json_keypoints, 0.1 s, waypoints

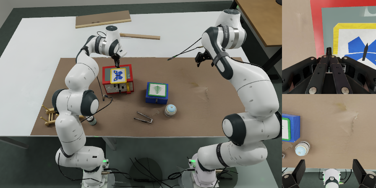R 507 -350 379, -6 0 -100, 3 -100 -1, 87. L 659 231 202, 0 2 -100, -100 -9 0, 0. Camera -143 49 1130, 51 0 -86, 0 -100 -1
{"right": {"points": [513.8, -350.2, 499.1, 505.7, -296.2, 379.6, 508.6, -403.3, 378.9]}, "left": {"points": [658.9, 229.2, 322.0, 649.4, 230.5, 202.0, 669.3, 232.2, 202.1]}}

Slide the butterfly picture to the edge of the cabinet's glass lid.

{"left": {"points": [638.0, 229.1, 321.2, 627.6, 228.4, 201.2, 647.5, 230.6, 201.1]}}
